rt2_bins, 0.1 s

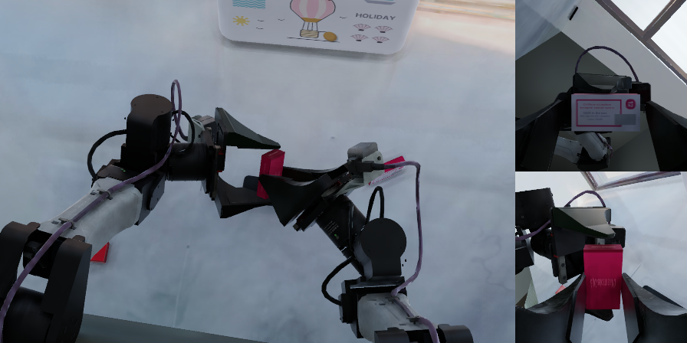R 425 -13 180, 66 74 11, 66 -50 -55, 35. L 433 3 170, 26 -94 -22, 63 -1 78, 87. Camera 47 -45 1033, 41 7 -91, 16 -99 0

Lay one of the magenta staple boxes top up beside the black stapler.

0 128 128 128 128 128 128 255 128 128 128 128 129 128 119
